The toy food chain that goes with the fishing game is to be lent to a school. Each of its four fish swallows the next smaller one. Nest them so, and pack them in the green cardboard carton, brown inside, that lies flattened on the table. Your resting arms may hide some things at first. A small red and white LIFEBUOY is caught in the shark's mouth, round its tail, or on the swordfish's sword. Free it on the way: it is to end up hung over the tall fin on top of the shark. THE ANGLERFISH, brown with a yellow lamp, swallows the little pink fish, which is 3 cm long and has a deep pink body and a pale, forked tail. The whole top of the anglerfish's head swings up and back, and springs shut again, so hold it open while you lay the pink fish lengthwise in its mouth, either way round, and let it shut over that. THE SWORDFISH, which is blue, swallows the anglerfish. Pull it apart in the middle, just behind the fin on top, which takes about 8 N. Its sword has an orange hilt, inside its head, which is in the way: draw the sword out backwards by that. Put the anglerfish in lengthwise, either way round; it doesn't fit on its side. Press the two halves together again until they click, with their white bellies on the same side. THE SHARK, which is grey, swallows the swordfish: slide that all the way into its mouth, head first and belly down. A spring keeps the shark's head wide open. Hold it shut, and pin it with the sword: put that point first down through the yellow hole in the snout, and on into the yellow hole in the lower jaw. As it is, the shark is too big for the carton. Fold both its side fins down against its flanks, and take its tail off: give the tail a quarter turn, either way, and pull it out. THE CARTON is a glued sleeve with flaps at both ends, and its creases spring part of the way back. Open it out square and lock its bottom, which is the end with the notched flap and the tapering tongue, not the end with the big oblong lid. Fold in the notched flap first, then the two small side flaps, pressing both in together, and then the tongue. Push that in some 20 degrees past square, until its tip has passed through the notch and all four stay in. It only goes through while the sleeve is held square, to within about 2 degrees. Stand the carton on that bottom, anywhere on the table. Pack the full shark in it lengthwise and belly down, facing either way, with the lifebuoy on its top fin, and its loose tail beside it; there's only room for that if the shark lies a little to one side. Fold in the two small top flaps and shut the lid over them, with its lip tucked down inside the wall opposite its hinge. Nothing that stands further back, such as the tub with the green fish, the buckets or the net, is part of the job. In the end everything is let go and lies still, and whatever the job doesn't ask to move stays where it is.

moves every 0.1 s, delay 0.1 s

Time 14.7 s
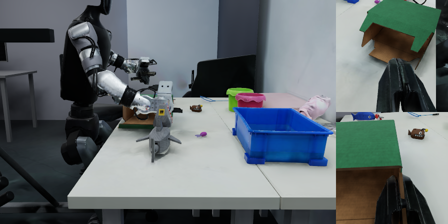C512 R502554526515522596599502484002e452526483 L477537584529533410405498469000e422505615

L490508461502504501500
R500502500 L490508459502504501500
R499502500 L489508459502504501500
L489508459502504500500
L492520472501505500500
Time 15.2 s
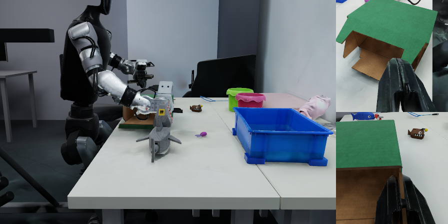C512 R502554526515522596599501484002e452526483 L474540569526536410404499472000e420505614

L495533486500506500500
L497529496500504501500
L493527492497503501500
L492525484494502500500
L492522475490502499500
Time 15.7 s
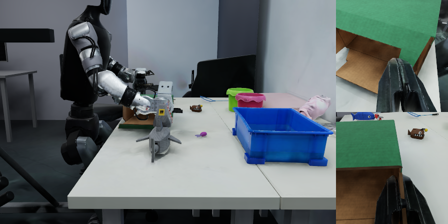C512 R502554526515522596599501484002e452526483 L473550563523533408403499475000e422513610

Re502497496 L490517471489502498500
Re502497496 L489507470489502498500
L490500471491503498500
R501499502 L493497491498503500500
R503499500 L494498509505504501500
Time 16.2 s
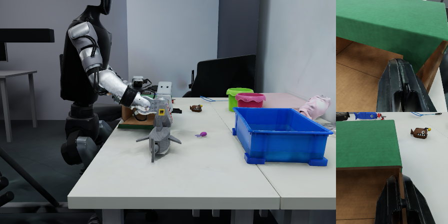C512 R501555526513522597599502486002e452525482 L471555553525519405403498474000e422522603

R503499499 L496498522509505502500
L500497527509503502500
L498500526508500502500
L495503526507498502500
L494504526506498502500
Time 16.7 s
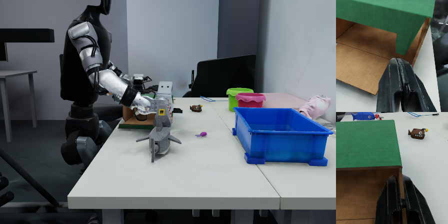C512 R502554526515522596599502484002e452525482 L470555563521532407402499478000e422516608

L495505527507498501500
L483507518506497501500
L470510509505496501500
L475508501503497500500
L488506483
